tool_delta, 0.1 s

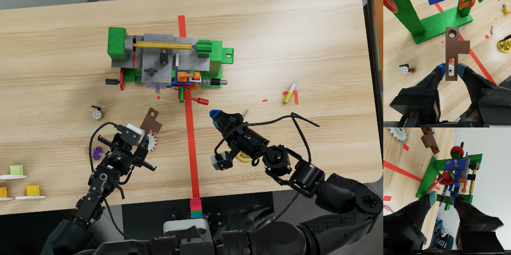R 54 1247 130, -70 43 57, -26 -90 36, 28. L -136 1347 89, 36 73 58, 87 -4 -49, 26. Camera 1470, 0 100 8, 100 0 0

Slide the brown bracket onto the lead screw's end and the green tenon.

R519495492496508485501 L524523485488508514474
